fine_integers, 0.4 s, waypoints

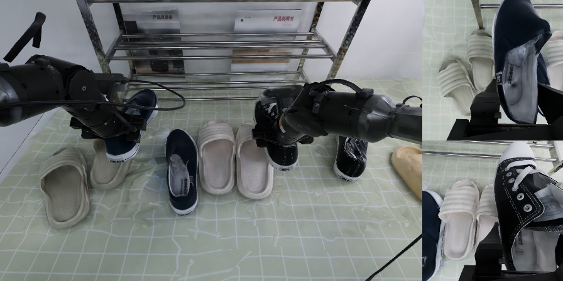R 393 -141 112, 51 -8 -86, 0 -99 10, 69. L 373 226 146, 42 0 -91, -3 -100 -1, 67. Camera 9 26 518, 68 0 -73, 0 -100 0
39266,-14050,11227,29383,446,8010,6935,37289,22582,14605,-30650,439,-6730,6675

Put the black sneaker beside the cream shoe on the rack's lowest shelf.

40697,-11339,14249,29825,959,10001,2942,37987,22342,15798,-30593,402,-7469,2620
